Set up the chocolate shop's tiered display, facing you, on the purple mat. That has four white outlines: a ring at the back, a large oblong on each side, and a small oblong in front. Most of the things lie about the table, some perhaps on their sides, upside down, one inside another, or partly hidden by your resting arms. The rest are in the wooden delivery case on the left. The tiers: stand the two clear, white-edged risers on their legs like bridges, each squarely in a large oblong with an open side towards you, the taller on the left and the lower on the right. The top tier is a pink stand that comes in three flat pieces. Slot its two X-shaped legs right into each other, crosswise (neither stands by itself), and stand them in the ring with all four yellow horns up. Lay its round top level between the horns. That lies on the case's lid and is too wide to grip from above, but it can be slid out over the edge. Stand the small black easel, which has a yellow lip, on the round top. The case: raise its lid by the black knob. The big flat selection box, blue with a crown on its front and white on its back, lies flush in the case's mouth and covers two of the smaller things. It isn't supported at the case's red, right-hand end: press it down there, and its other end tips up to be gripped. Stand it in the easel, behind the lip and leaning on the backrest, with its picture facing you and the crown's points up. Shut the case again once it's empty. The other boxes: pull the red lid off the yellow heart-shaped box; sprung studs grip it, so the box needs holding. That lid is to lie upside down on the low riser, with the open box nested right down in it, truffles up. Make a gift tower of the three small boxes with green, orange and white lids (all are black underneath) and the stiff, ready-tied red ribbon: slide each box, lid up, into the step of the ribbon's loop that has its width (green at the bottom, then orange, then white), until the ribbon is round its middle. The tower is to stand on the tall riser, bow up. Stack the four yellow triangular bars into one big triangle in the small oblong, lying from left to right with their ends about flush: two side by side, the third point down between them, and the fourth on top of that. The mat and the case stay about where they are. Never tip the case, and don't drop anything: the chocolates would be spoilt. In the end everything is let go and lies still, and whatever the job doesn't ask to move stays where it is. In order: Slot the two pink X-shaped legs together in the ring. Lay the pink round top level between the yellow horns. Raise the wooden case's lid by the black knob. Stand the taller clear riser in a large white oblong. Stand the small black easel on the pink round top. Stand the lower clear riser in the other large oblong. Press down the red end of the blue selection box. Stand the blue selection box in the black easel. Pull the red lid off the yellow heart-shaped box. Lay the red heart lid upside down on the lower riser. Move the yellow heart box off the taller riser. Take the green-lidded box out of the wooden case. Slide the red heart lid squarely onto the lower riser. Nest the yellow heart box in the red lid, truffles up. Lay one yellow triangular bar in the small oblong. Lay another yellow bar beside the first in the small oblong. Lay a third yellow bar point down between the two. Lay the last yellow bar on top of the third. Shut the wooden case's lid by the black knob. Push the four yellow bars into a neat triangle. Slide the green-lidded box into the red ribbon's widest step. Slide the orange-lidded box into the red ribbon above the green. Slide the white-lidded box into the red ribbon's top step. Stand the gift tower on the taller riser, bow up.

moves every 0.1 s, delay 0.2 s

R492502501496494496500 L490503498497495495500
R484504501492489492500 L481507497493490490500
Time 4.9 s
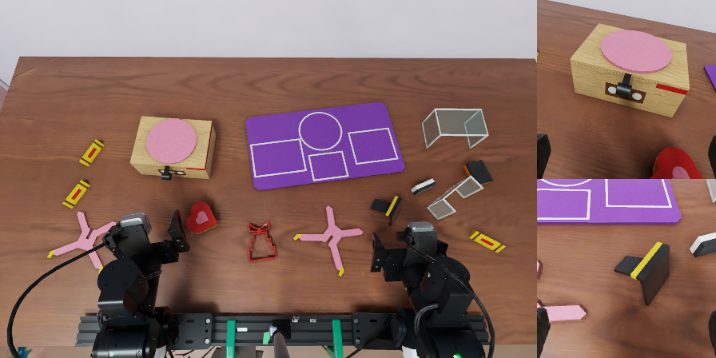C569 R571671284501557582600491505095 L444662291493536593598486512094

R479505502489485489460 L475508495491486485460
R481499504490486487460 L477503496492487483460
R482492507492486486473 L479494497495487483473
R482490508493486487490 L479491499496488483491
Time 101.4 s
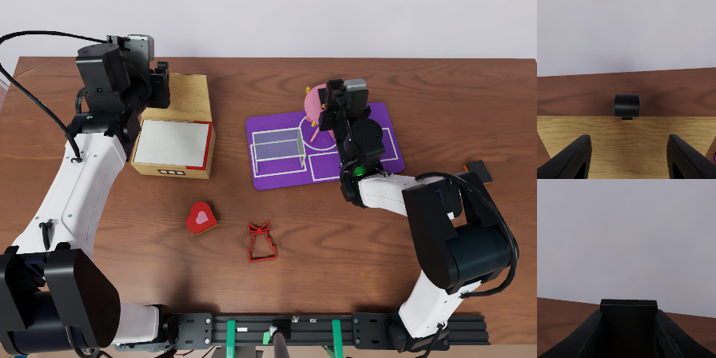C569 R539648364487500599599498513029 L444637361508552585600499491045

R500506500
R500509500
R500512500
R500510499
R500507500
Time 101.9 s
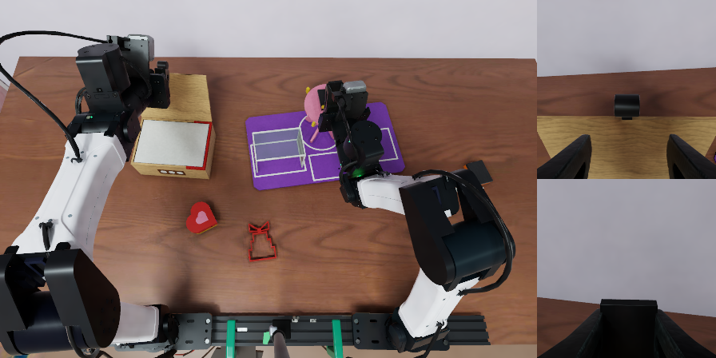C569 R539650364487500599599498513029 L444637361508552585600499491045

R500507500
R500508500
R500508500
R500505500
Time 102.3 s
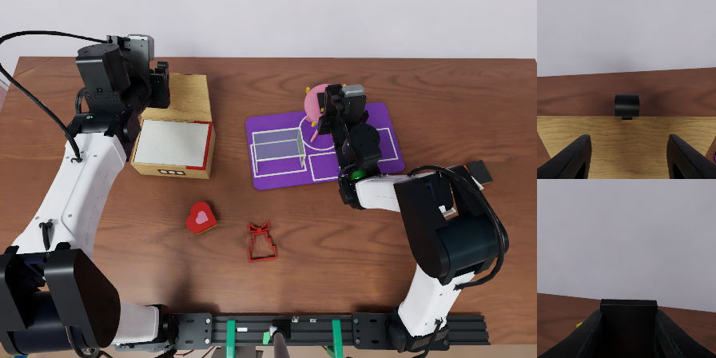C569 R539653364487500599599498513029 L444637361508552585600499491045

R500503500
R500503500
R500503500
R500503500
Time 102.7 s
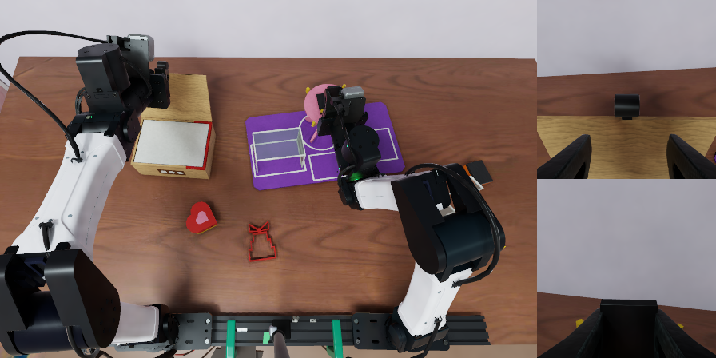C569 R539653364487500599599498513029 L444637361508552585600499491045

R500503500
R500503500
R500503500
R500503500
R500503500
R500503500
R500503500
R500503500
R500502500499501500524
R500502500499501500524
R500502500500500500519
R500494500
R500491501
R500491501
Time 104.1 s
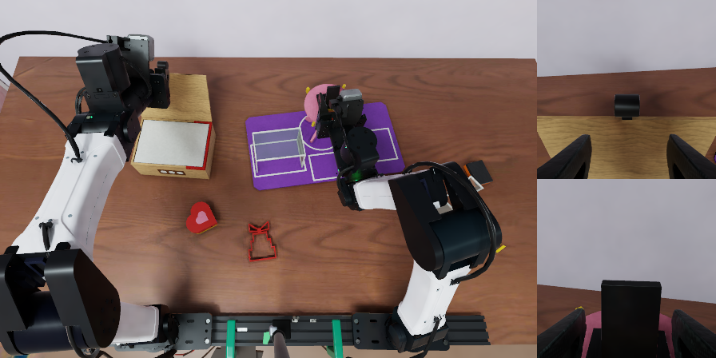C569 R539656364487502599599498514052 L444637361508552585600499491045

R502491489
R504493478
R505494466
R505487462
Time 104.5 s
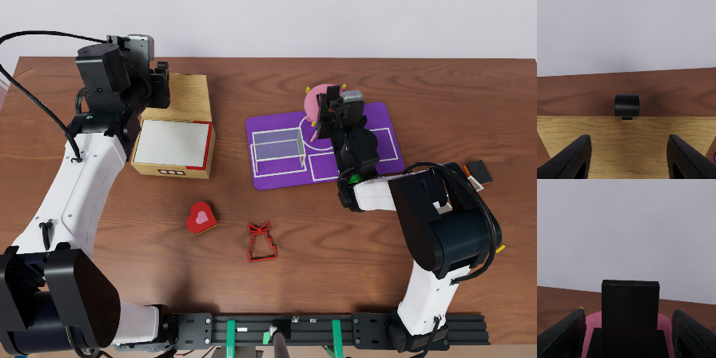C569 R539657362486502599599498514052 L444637361508552585600499491045

R504484471503501501500
R504484482503502501500
R512487487496501498500
R519490486488499495500
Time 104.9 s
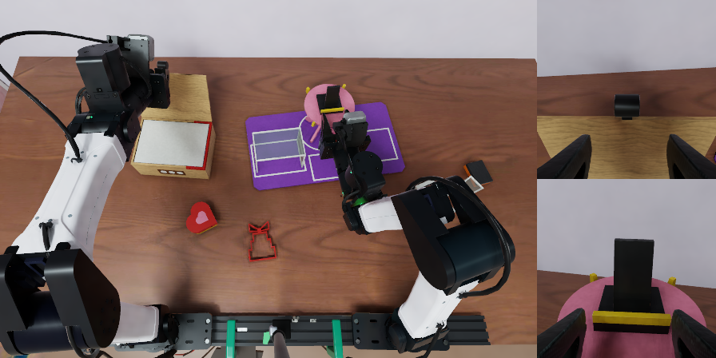C569 R540658351486504599599498514052 L444637361508552585600499491045

R524486485486497494481
R526481486487496494481
R523486486486494493491
R521488486485493492500
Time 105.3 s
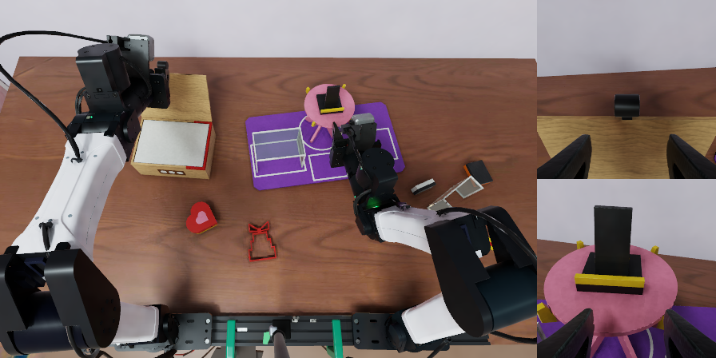C569 R546660345488524596599494514038 L444637361508552585600499491045

R520484489487493492500
R519476494489492492500
R519473496490492492500
R520474496489492492500
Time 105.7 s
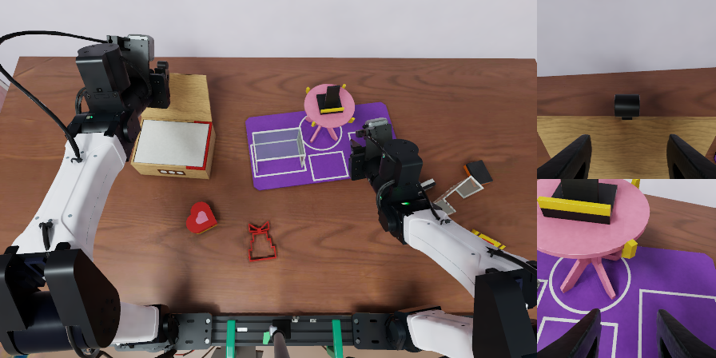C569 R555666337488553584598491519034 L444637361508552585600499491045

R520476496489492492500
R521476496489492492500
R522477496489492491500
R523480496488492491500
